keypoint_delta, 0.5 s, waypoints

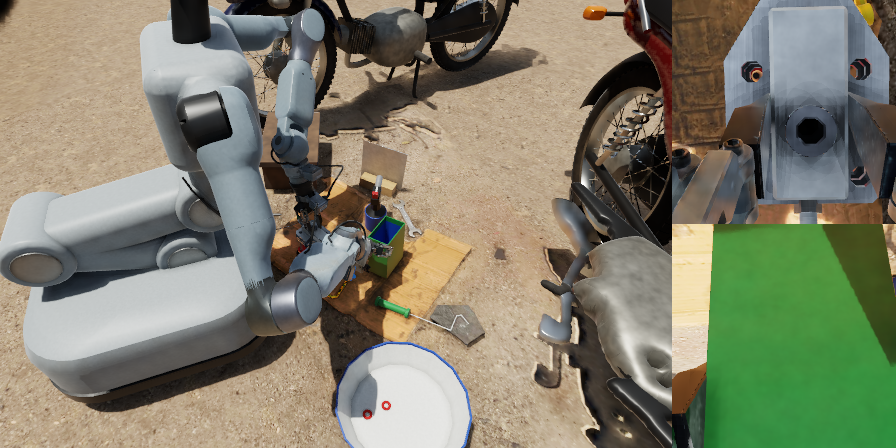R 150 978 882, 48 61 63, -83 7 56, 74. L -67 927 896, 21 96 -20, -69 0 -73, 36. Camera 1109, 0 71 71, 100 0 0

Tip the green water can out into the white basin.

R501505499465502524535496477 L501500500525500526475499473
